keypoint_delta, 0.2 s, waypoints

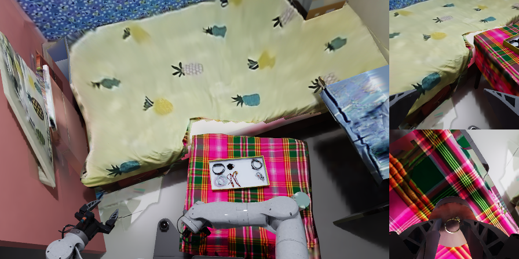R 0 1311 156, 0 100 0, -74 0 67, 28. L -363 1107 197, 33 59 74, 91 2 -42, 79. Camera 1357, -1 90 44, 100 1 0

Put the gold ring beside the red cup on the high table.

R500488500497499504503499498
